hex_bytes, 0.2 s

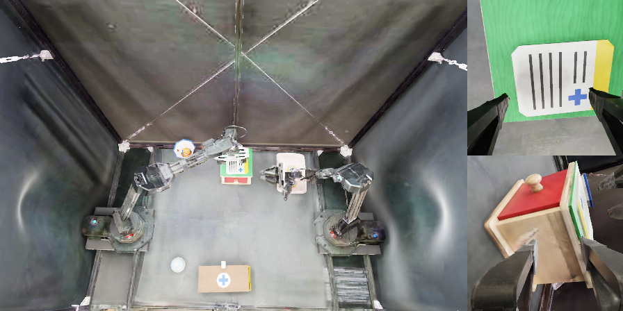R 150 1157 455, -98 21 6, -18 -94 29, 36. L 11 1105 495, 8 99 10, 100 -8 3, 72. Camera 1258, 1 90 43, 100 -1 0

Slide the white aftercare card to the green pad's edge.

6E78637976C28C95B8827800800800800800800008
